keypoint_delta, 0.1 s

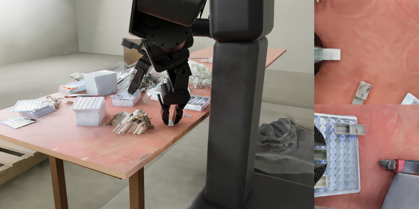R -105 342 1233, -45 89 4, 18 4 98, 25. L 44 373 965, -8 91 40, 98 0 19, 18. Camera 391, 0 31 95, 100 0 0

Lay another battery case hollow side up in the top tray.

R500495499502500504500499495 L501494500495500498507500501
